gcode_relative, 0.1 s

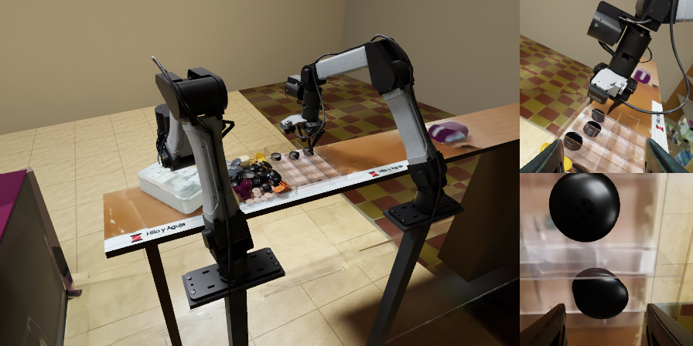R 407 -143 51, 2 0 -100, 100 -1 2, 48. L 374 160 185, 27 -96 1, -88 -25 42, 49. Camera -449 403 578, 77 -33 -55, -39 -92 0

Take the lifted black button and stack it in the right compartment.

T1 G91 G1 X-7.0 Y1.3 Z14.0 A3.3 B1.7 C0.6 S47.5
T2 G91 G1 X0.0 Y0.0 Z0.0 A0.0 B0.0 C0.0 S49.8
